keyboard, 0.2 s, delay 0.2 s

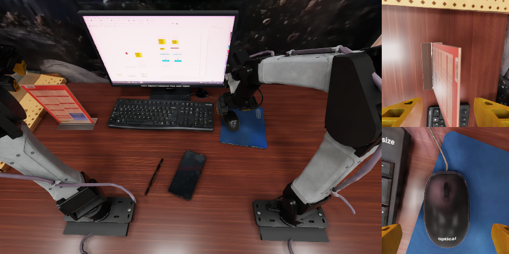R 157 504 449, -6 96 28, 98 0 19, 81. L -526 325 419, -21 94 28, 0 -28 96, 45. Camera 580, -1 81 59, 100 2 0

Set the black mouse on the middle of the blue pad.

R> a1 f13
